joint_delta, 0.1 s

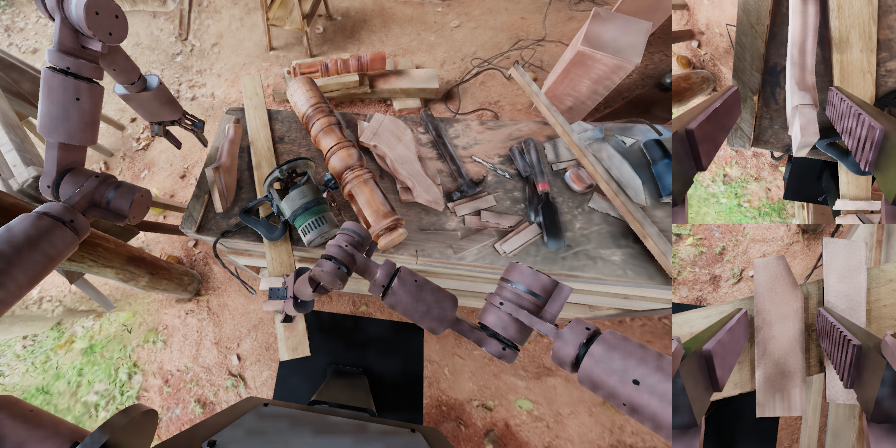R joints -38 121 49 -48 34 73 -33, 209 177 33, -6 44 -90, 99 14 0, 47. L joints -152 -78 97 -66 -23 121 -31, 546 443 203, 7 1 -100, 18 -98 0, 61. Camera 143 -14 740, 38 11 -92, 13 -99 -7

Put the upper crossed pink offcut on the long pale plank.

R500500500500500500501501 L500500500500500500500501
